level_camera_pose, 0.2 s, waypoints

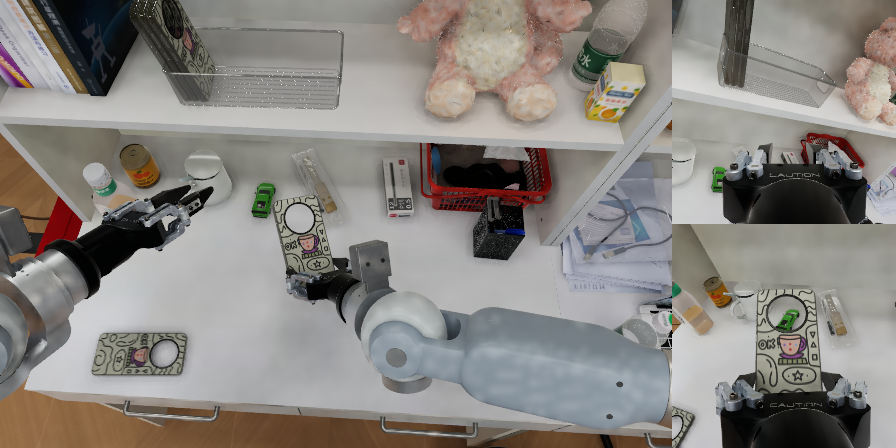R -41 743 330, -41 69 60, 91 24 34, 80. L -185 544 348, 51 38 77, 84 -43 -34, 43. Camera 922, 0 88 48, 100 0 0
R490686333459569560591524534080 L454636337551538577584457466043

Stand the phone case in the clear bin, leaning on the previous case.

R487677331448560561585528544068 L457641333559536572576446465042
